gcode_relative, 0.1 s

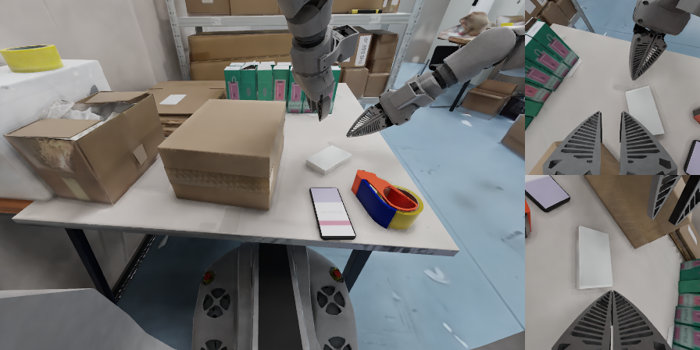R 377 -261 830, 27 62 -73, 69 41 60, 0. L 345 -134 920, 50 -28 -82, -82 -45 -35, 33. Base. Camera -233 27 1162, 78 0 -63, -1 -100 -2

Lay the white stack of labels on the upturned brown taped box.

T2 G91 G1 X-17.5 Y6.1 Z-23.1 A-0.2 B4.5 C2.4 S34.0
